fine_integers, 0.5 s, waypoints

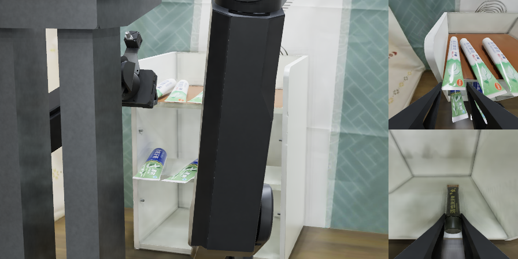R 498 -60 31, 96 1 -29, 1 -100 -1, 28. L 454 126 329, 91 -1 -42, -1 -100 0, 47. Camera -768 -379 532, 93 30 -20, 31 -95 0
49771,-6026,3115,-25112,-81,-18685,2847,45420,12593,32897,26393,-42,16935,4661

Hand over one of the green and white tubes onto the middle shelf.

49899,-6070,3167,-25107,-65,-18701,4347,45437,12607,32902,26405,-40,16922,0
